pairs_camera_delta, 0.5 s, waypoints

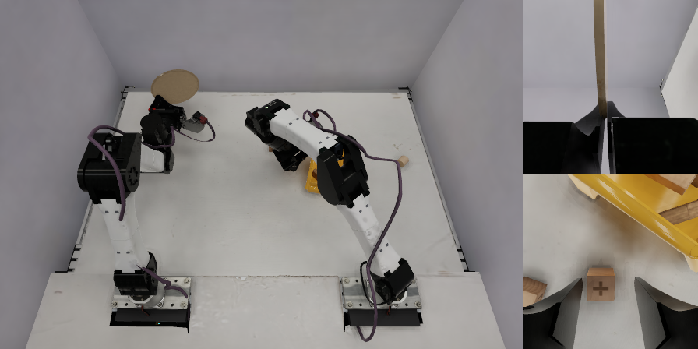R 93 -45 971, 54 23 81, 39 79 -48, 55. L -326 -241 952, 1 -86 51, 0 51 86, 5. Camera 870, 0 -49 -87

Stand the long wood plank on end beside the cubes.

R: position x=+25 y=-42 z=-74 rotation rx=-2.6 ry=-10.8 rz=-7.7 grip=-7 | L: position x=+0 y=+0 z=+1 rotation rx=-0.4 ry=+0.2 rz=+0.4 grip=-5
